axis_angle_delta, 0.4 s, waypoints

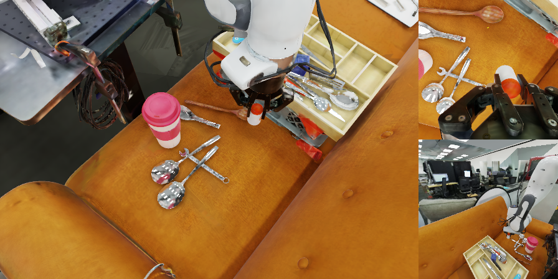R 518 25 196, 2 -1 -100, 94 34 2, 30. Camera 611 -325 730, -25 38 -89, 85 53 -1

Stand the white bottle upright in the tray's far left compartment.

position: -0.7 5.3 5.3; rotation: 0.06 0.77 -0.64 2.4; gripper: 0.0
